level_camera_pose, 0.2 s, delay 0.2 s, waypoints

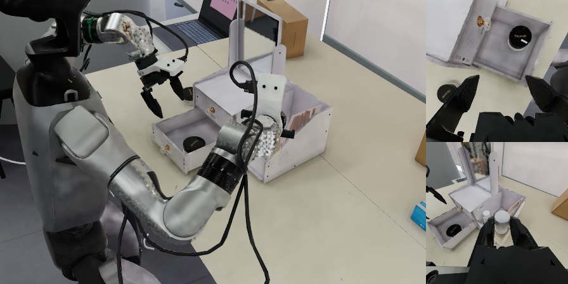R 116 521 704, 26 39 88, 96 -1 -28, 23. L -102 623 884, 43 87 -25, -55 3 -84, 79. Camera 712, 0 64 77, 100 0 0
R529630426526539588596499472023 L474656471543587475445503416079

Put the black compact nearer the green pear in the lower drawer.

R530633438527541587596501470011 L477661499551585487475501403079
